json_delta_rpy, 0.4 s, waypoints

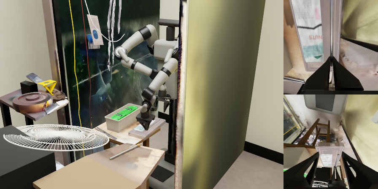R 187 79 73, 28 6 -96, -19 98 1, 65. L 417 157 46, -18 -4 -98, -18 98 -1, 7. Camera 1645 1198 853, -71 -62 -34, -66 75 0

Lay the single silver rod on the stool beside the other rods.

{"right": {"position": {"x": 0.1, "y": 0.0, "z": 0.1}, "grip": 0.73}, "left": {"position": {"x": 2.8, "y": 4.1, "z": 13.3}, "rotation": {"roll": 0.4, "pitch": -0.1, "yaw": 0.6}, "grip": 0.00}}
